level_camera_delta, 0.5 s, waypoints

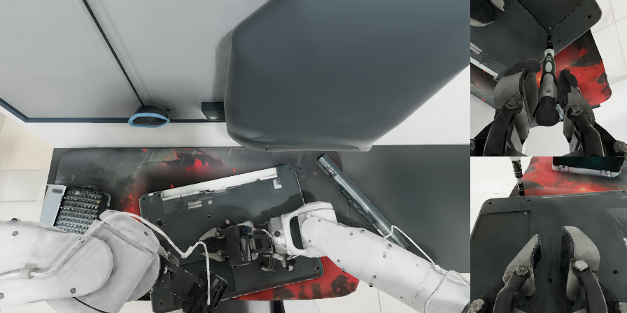R -72 708 41, -98 16 -13, -13 0 99, 20. L -141 601 -4, 0 100 -3, -50 -3 -86, 16. Camera 760, -1 94 33, 100 1 0

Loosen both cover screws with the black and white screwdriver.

R503503501501500499501 L499505498500501501484
